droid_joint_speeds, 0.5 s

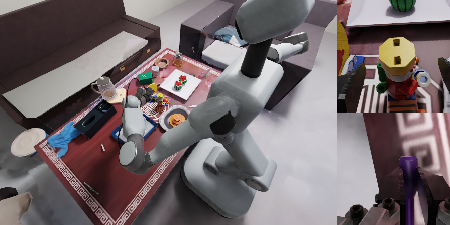R joints -134 19 61 84 5 22 -52, 149 -531 35, 5 32 -95, 99 -15 0, 14. L joints 14 -37 37 -91 -39 12 46, 480 53 206, 14 -78 -60, -99 -16 -3, 61. Camera -49 535 1035, 36 -43 -83, -76 -65 0

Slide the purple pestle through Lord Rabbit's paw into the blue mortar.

[-0.02, 0.14, 0.12, 0.29, 0.07, -0.09, 0.02, 1.00, 0.10, 0.10, -0.05, -0.10, -0.08, -0.10, -0.09, 0.27]
